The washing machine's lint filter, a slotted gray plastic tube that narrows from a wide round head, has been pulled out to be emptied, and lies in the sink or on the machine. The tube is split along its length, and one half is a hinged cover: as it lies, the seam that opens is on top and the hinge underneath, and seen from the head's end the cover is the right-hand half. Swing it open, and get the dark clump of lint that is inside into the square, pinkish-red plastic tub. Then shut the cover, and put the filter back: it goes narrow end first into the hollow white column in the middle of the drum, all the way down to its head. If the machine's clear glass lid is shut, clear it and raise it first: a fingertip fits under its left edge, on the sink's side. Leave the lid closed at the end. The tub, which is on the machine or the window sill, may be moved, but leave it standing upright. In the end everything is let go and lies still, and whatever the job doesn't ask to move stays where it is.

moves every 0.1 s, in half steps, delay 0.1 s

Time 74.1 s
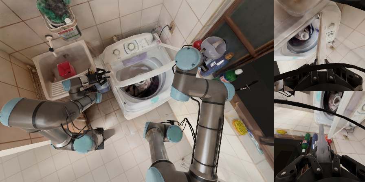C575 R593650333558572539444500583062 L462730342583537543489436576034

L508512485506500503500
L508514482
L506510486
L503506492
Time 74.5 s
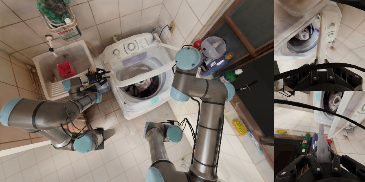C575 R593650333558572539444500583062 L462730341582537543489436576034

L502502496
hold
hold
hold
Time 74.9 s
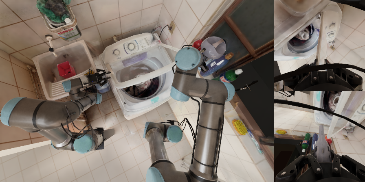C575 R593650333558572539444500583062 L463731340582537543490435576034

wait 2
L498498504506500500500
L498496504510498502500
L498494507510498502500
L497492508507498502500
L495492510501498501500
